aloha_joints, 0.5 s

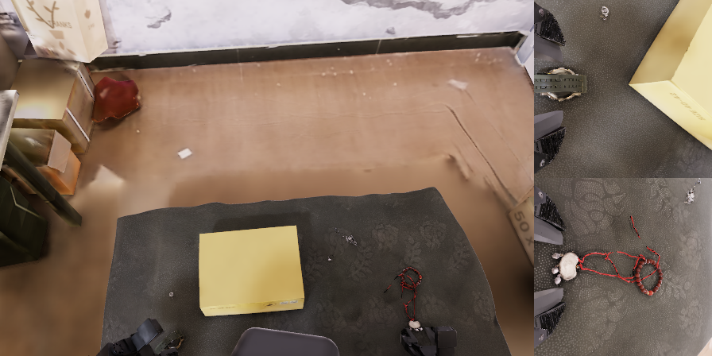R joints 47 -21 -20 -107 -25 18 10, 230 -441 22, 68 -3 -73, -4 -100 0, 51. L joints 38 33 13 -122 -14 29 -57, 247 310 75, 29 -41 -87, -82 -58 0, 55. Camera 50 28 1379, 48 -3 -88, -7 -100 0
[0.663, 0.574, 0.233, -2.122, -0.242, 0.512, -0.996, 0.67, 0.814, -0.364, -0.342, -1.863, -0.430, 0.317, 0.174, 0.62]

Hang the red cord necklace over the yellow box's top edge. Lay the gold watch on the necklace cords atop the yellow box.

[0.625, 0.576, 0.192, -2.081, -0.252, 0.501, -0.983, 0.67, 0.771, -0.383, -0.312, -1.811, -0.433, 0.300, 0.165, 0.61]
